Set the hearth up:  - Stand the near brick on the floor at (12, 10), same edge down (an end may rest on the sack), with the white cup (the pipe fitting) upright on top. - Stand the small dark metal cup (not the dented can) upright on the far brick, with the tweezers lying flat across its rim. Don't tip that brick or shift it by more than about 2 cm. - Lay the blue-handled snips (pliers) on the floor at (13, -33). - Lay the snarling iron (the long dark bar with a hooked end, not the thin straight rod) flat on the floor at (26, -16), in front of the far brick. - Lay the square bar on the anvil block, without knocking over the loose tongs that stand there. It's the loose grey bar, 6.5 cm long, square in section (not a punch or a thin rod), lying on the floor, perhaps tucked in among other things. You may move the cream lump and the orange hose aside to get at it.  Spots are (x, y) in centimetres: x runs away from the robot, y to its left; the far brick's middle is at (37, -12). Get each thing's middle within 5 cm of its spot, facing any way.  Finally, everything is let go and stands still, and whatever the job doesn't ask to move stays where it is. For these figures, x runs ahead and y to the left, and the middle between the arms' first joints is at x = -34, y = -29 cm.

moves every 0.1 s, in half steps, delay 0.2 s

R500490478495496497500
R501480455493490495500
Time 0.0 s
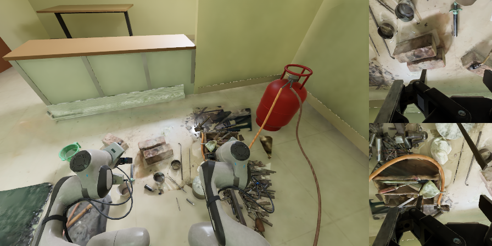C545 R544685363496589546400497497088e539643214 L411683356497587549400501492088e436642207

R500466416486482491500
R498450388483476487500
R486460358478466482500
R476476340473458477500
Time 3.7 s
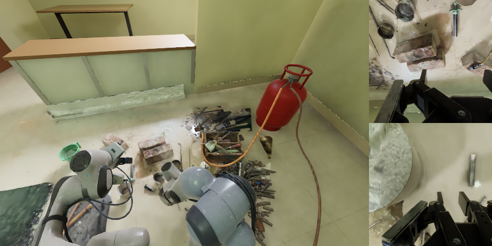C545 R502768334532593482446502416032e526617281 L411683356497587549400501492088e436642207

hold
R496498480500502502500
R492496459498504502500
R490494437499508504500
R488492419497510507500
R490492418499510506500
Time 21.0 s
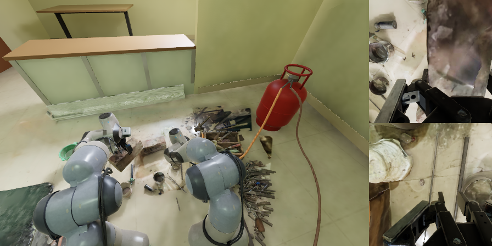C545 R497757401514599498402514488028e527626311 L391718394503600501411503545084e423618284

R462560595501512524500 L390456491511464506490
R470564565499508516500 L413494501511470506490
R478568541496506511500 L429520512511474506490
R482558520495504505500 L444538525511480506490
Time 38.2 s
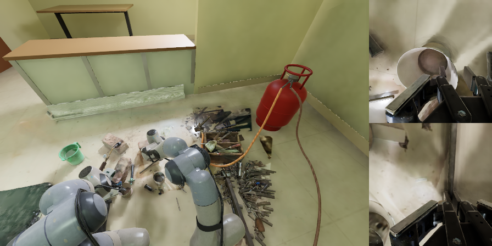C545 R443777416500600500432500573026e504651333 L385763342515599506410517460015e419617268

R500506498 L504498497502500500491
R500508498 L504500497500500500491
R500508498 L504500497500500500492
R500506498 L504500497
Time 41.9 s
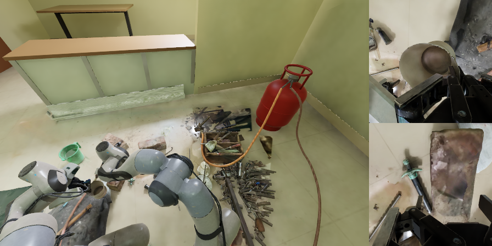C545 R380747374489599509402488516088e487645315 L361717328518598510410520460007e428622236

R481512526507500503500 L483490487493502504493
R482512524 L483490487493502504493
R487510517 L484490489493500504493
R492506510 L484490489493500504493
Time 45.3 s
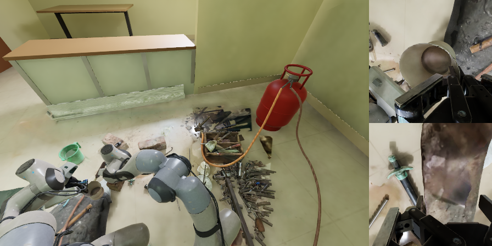C545 R376758379484598511403483515088e485652319 L359716327516598507410517460007e428622237

R495516507
R495512507
R495508507
R497504507
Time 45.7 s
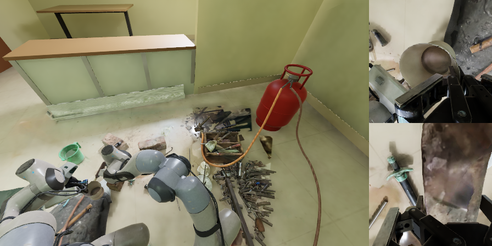C545 R376760379484598511403483515088e485652320 L359716327516598507410517460007e428622237

R497502507
R499500506
R499500506
R499502506
R499502504
R499502504
R499502504
R499502504
R499502504
hold
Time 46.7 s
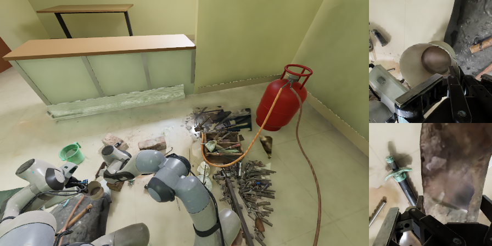C545 R376760379484598511403482514088e484653320 L359716327516598507410517460007e428622237

hold
hold
hold
hold
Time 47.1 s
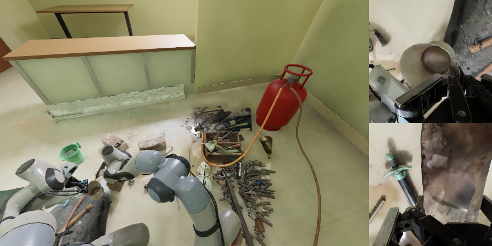C545 R376760380484598512402483513088e484653320 L359716327516598507410517460007e428622237

hold
hold
R502500500498500500460
R502500498498500500460
R500498498498500500460
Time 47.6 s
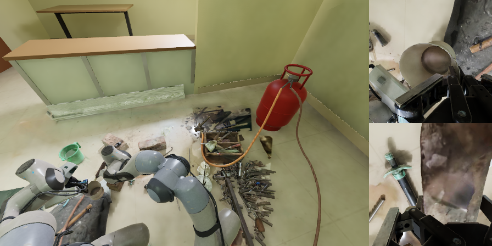C545 R376760380484598512402483513086e484653320 L359716327516598507410517460007e428622237

R500498498498500502460
R500498498498500502460
R500498498498500502460
hold
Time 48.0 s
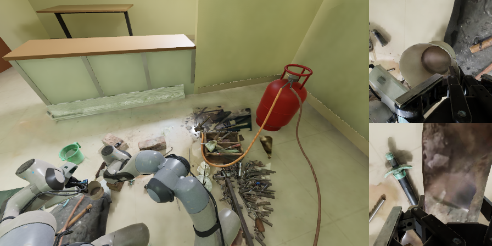C545 R376760380485598512402483513083e484653320 L359716327516598507410517460007e428622237

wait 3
R492478502
R487458507501502504490
R482438510503502505490
R474416515505502507490
R467386519506494501490
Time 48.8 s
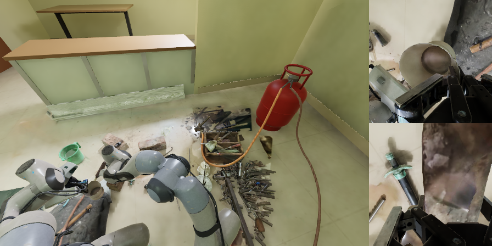C545 R376760380484598512402483513083e484653320 L359716327516598507410517460007e428622237

R462356522507486496490
R456346525509478492490
R451340528511476492490
R447350529511476492490
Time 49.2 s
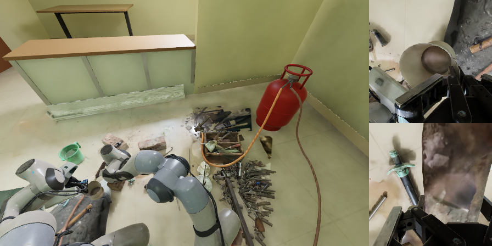C545 R376759380489599510401488507083e483655320 L359716327516598507410517460007e428622237

R451368528508476490490
R455390529508480490490
R459408531509482492490
R465422531511490496490
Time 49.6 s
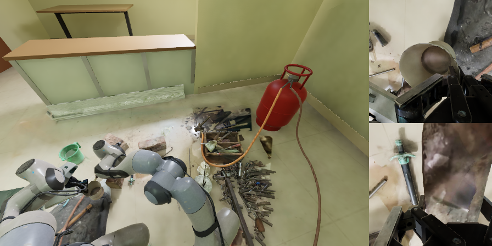C545 R373752381495599509400496493083e479659319 L359716327516598507410517460007e428622237

R472430532512496500490
R480428531513500502490
R485422529515500501490
R491426528515500501490
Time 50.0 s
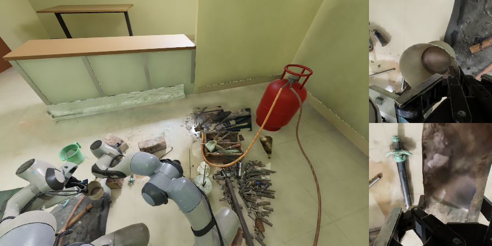C545 R370759381497600506401498488083e476666320 L359716327516598507410517460007e428622237

R493430524515502501490
R494440522513502502490
R500500500500500500490
R500500500
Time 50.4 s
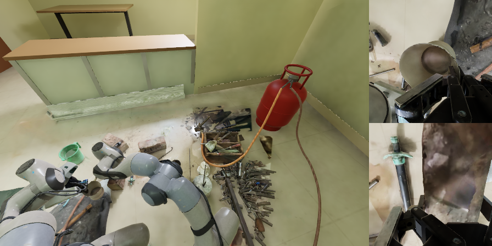C545 R371762381498600506401499487083e475668321 L359716327516598507410517460007e428622237

hold
hold
R500498500500500500514
R500498500500500500505
R500498500500500500505
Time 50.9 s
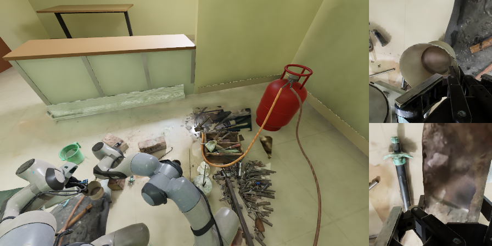C545 R371762381498600505401499487085e475668321 L359716327516598507410517460007e428622237

hold
R506500499
R504500499
R504500499
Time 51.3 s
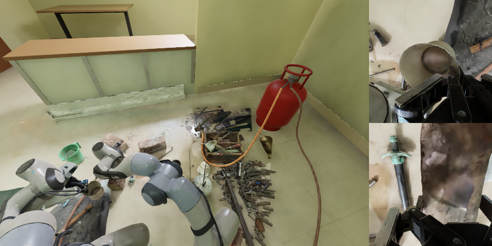C545 R371762381497600505401498487088e475667321 L359716327516598507410517460007e428622237

R504500497
R504500497
R504500497
R504500497
R505474497
R505450495
R515410493
R524378489
R565362489499512496500 L502508522
R606362489499520496500 L504514542
R647376489499528494500 L507524576
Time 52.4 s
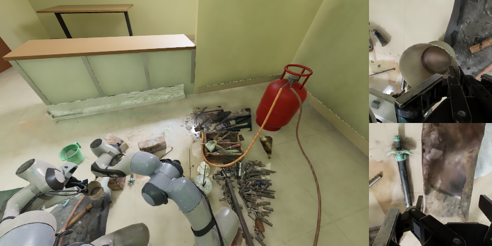C545 R371749381496600506401497488088e478661319 L359716327516598507410517460007e428621238

R677390487499534494500 L506534603
R688398483499536494500 L506542633
R689402479501536494500 L506548654
R687408477501538496500 L504550662
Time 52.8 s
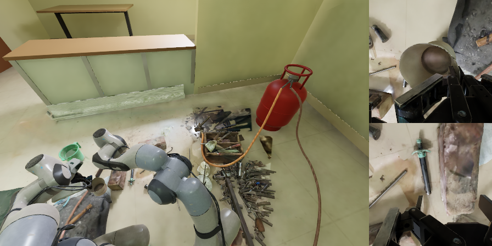C545 R392728383497600505400497503088e492642314 L362720340515599507409517461007e424619247

R685414476503538495500 L500552665
R685424478504538497500 L498550653
R687430477502538498500 L495548640
R689440479502538498500 L492544614
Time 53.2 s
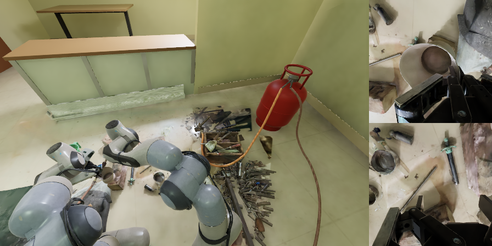C545 R413716384499600505402498518088e505629305 L364726359515599507409517461007e420617263

R692446480502538498500 L490538594
R693456478502538498500 L488534564
R693462476501538496500 L488530541
R693470476499536496500 L489524525505498497493
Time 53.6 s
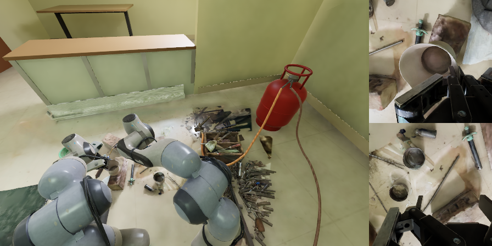C545 R442706385500600506407497536088e520620292 L365733374514599504410515460007e418618280

R691476476500536498500 L489522516507500496493
R689480477500536498500 L491520514507500496493
R687482477500534498500 L493520514507502496493
R685480478500534498500 L492518512507502496493
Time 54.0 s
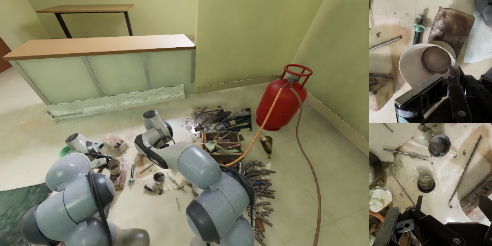C545 R470702386501600506415498552088e529617281 L364735375514599504410514459007e418619284

R683480478500532498500 L494516511507502496493
R684478480500532498500 L494512511507500496493
R684478480502530498500 L494510509507500496493
R684478482501530496500 L494510509507500496493
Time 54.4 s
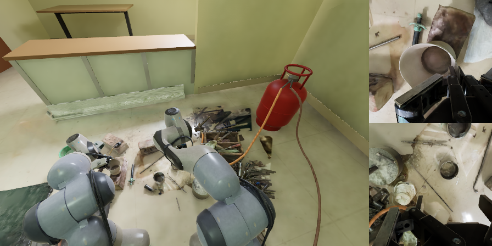C545 R493700387501600505424498565088e535616272 L364736375514599504410514459007e418619285

R684480482501530494500 L496510509507500495493
R686480483500530492500 L496510509507500495493
R687480485500530492500 L494510509507502496493
R687480485500530492500 L494510509507502496493
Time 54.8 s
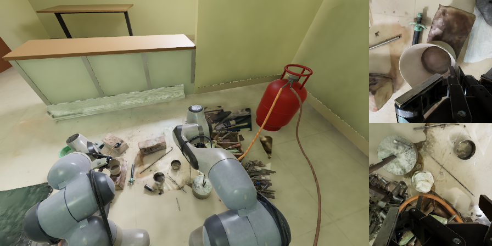C545 R519697387500600505436496576088e539617266 L364736375514599504410515459007e418619285

R685478486498530490500 L493508507507502496493
R671478487498528490500 L493508507507502496493
R657474489498524490500 L493508507507502496493
R637476491496522491500 L493508507507502496493
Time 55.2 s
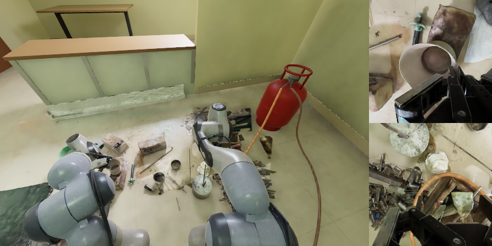C545 R549694387500600506450495587088e540617264 L364736375514599504410515459007e418619285

R623478494496518491500 L493508507505500497493
R585486495494512489500 L493508507505500497493
R553492498494506489500 L493510505505500497493
R528498498492502489500 L493508505505502497493
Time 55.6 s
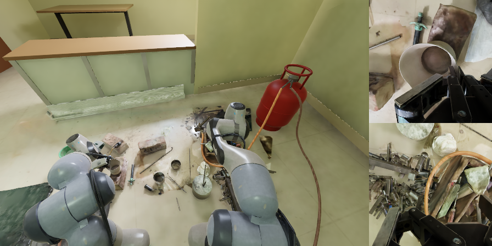C545 R564691387500600507458493591088e541617264 L364736375515599505410515459007e418619285

R520500498492502489500 L493508505505502497493
R518500496492500489500 L493506504
R518498496494500489500 L493506504
R518496496494500489500 L493506504
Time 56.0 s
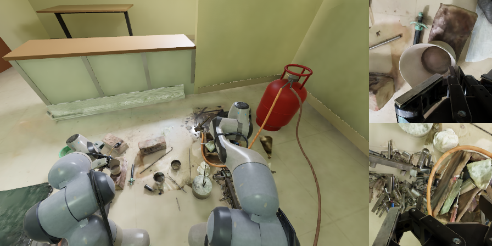C545 R565692387500600507459494591088e541617265 L364737376515599505410516460007e418619285

R518496496494500489500 L493506504
R518496496494500489500 L493506504
R517496495494500489500 L493506504
R517496495494500489500 L494506501
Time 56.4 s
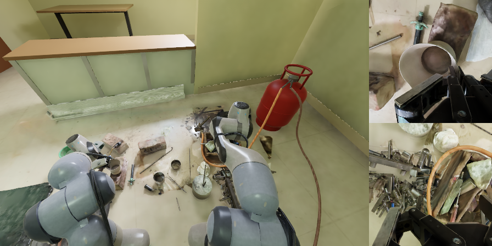C545 R565692387501600506459494591088e541617265 L364737376516599506410517460007e418619285

R514498497495502493500 L498504502
R512498498495502493500
R510498498495502493500
R510498498496502493500 L503498504
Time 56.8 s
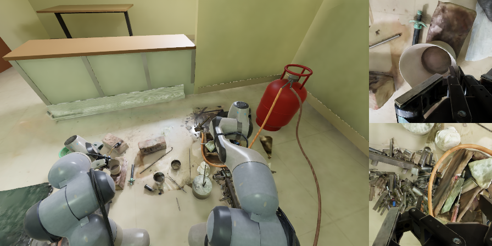C545 R566692387502600506458496591088e541617265 L363738376516599507410517460007e418619286

R510498498496502493500
R510498498496502493500
R510498498496502493500
R510498498496502493500
R510498498496502493500
R508498498497502495500
R506498499
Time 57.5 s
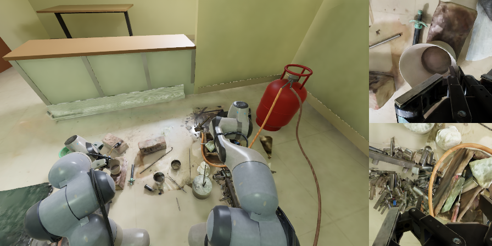C545 R566691386503600505458497591088e541617265 L364738376516598507410517461007e418619286

R504500499
hold
hold
hold
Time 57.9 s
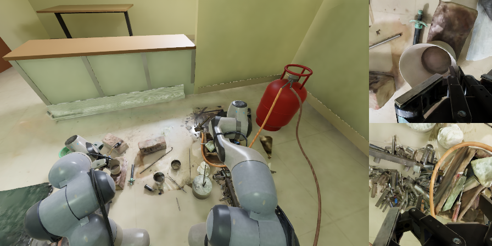C545 R567691387505600504458498591088e541617266 L364738376516598507410517461007e418619286

hold
hold
hold
hold
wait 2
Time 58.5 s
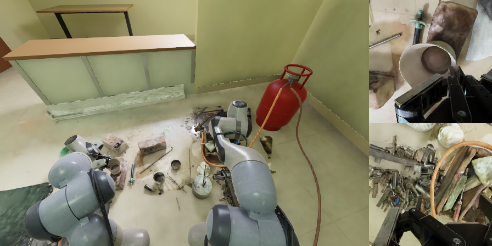C545 R567691386505600504459498591088e541617266 L363737376516598507410517461007e418619286

L500500500500500500529
L500500500500500500529
L500500500500500500529
L500500498500500500519
L501502496498500500507
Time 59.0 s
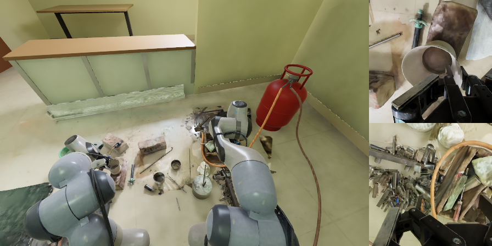C545 R567691386505600504459498591088e541617266 L363737377516598507410517461028e418619286

L501504496
L501504496
L501504496
L501504496
L501504496
L501504496
L501504496
L497478495
L492452491
L496414491
L498380488
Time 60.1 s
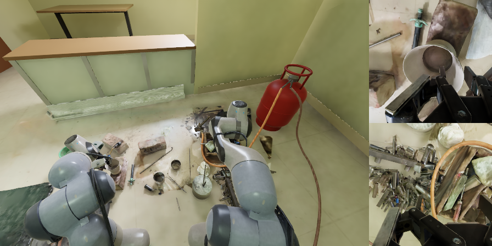C545 R567691386505600504459498591088e541617266 L363736377516598507410518461036e418619285

L548374495498504502500
L595384504499506504500
L641416511499510504500
L664442516497512505500
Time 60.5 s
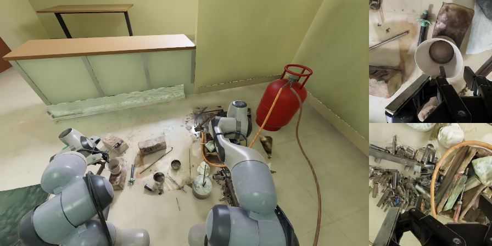C545 R567691386505600504459498591088e541617266 L367721378517598507409518463036e419618279

L672488515497514507500
L667524510495514507500
L655562508497514507500
L643586510500512508500
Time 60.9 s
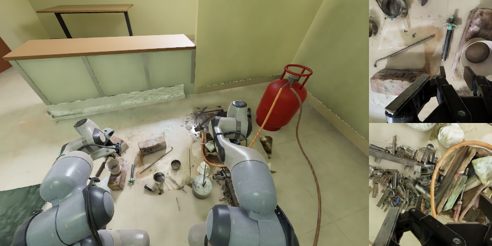C545 R567691386505600504459498591088e541617266 L393714384517598505406518470036e422617273

L635600512500512508500
L632606517499510506500
L633608523499510506500
L636610528501510504500
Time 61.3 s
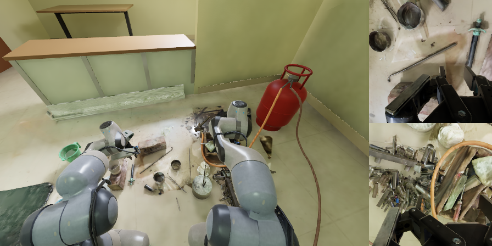C545 R567691386505600504459498591088e541617266 L418728387514599503403514479036e426617277

L641606531500510502500
L645604532500510502500
L645596534500508502500
L648590536500508502500
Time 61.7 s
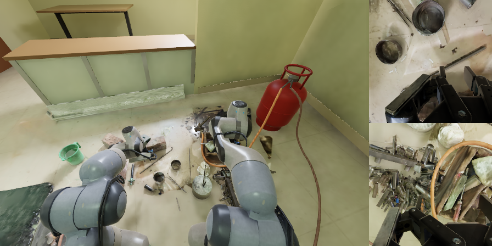C545 R567691386505600504459498591088e541617266 L437742391513599502402513485036e430619286

L640578537500508502500
L633568541500508502500
L608558540
L589550537500504500500
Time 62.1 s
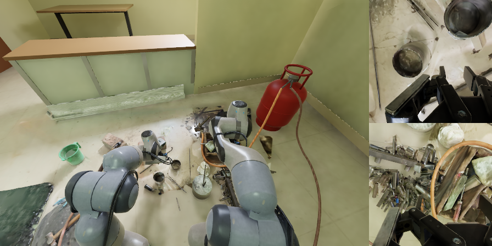C545 R567691386505600504459498591088e541617266 L461755394511599500401511493036e436623298

L554548528
L531546522
L515532515
L509520513
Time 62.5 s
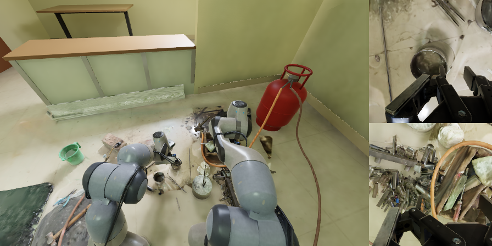C545 R567691386505600504459498591088e541617266 L469762397511599499401511495036e440626305

L508506511
L508500509
L508500509
L507500507
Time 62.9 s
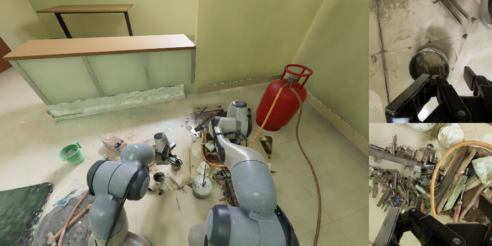C545 R567691386505600504459498591088e541617266 L469764398511599499401511495036e441628307

L507500507
L507500507
L507500507
L507500507
L507502505
L505502503
L502504502
hold
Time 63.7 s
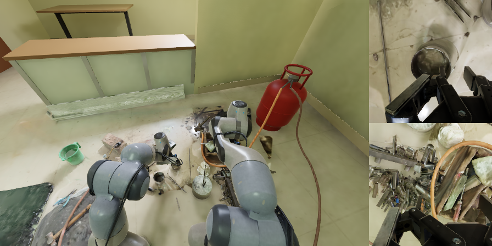C545 R567691386505600504459498591088e541617266 L470764398512599500401512494036e441628307

hold
hold
hold
hold
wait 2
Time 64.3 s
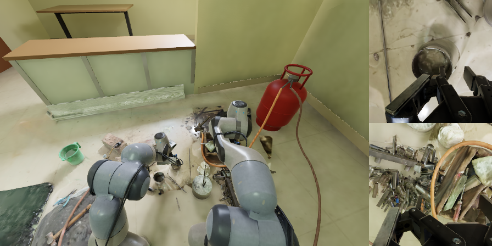C545 R567691386505600504459498591088e541617266 L470764398512599500401512494036e441628307

hold
hold
hold
hold
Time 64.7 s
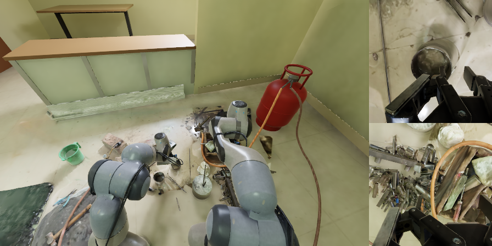C545 R567691386505600504459498591088e541617266 L470764398511599500401511494036e442628307

L500508502
L503520504
L503534505
L505540505
L505536505
L505532505
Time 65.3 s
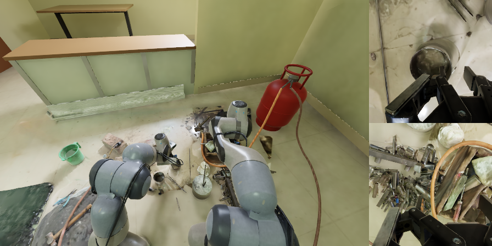C545 R567691386505600504459498591088e541617266 L470767399511599500401511493036e442629309

L507524503
L507520503
L506518501
L506518501
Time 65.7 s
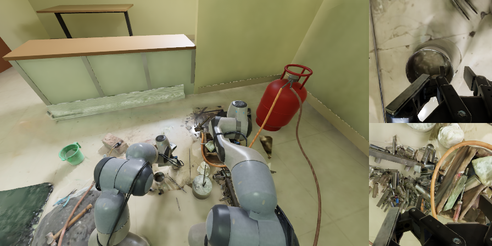C545 R567691386505600504459498591088e541617266 L470772399511599500401511492036e443631312

L508520500
L508518500
L508512500
L508506498
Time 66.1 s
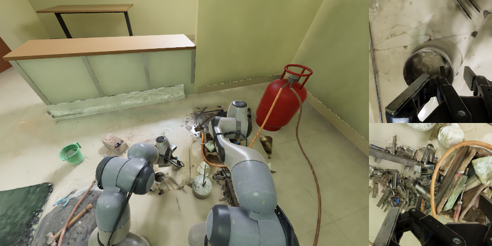C545 R567691386505600504459498591088e541617266 L470775399511599500401511492036e444632314

L508502498
L508500498
L506500499
L506500499
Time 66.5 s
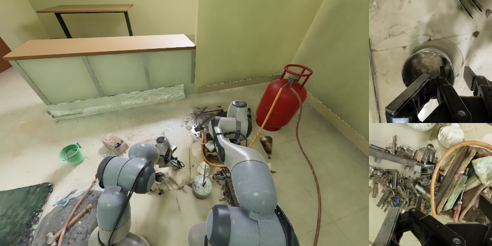C545 R567691386505600504459498591088e541617266 L471776399511599500401511492036e444633314

L506500499
L506500499
L506500499
L506500499
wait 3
L496500501
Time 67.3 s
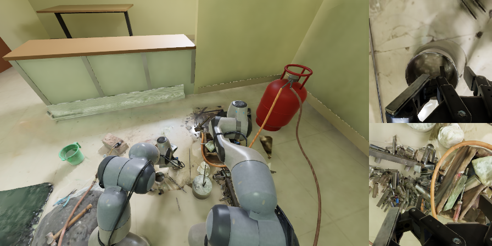C545 R567691386505600504459498591088e541617266 L472776399511599500401511493036e444633314

L496500501
hold
hold
hold
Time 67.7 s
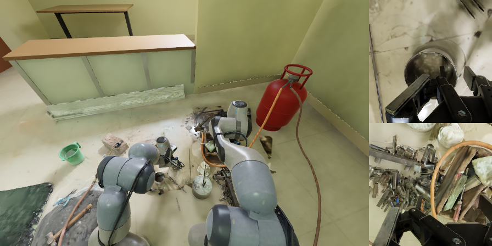C545 R567691386505600504459498591088e541617266 L471776399511599500401511494036e444633314

hold
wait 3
L500500498500500500464
L500500498500500500464
L500500498500500500465
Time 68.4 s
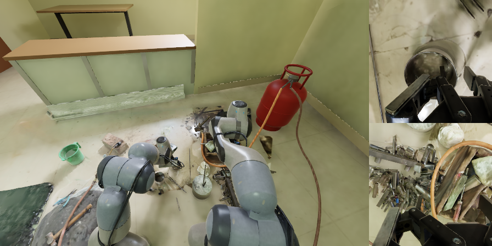C545 R567691386505600504459498591088e541617266 L471776399512599500401512494035e444633314

L500500498500500500479
L500500498500500500494
L499502496500500502495
L499502496500500502495
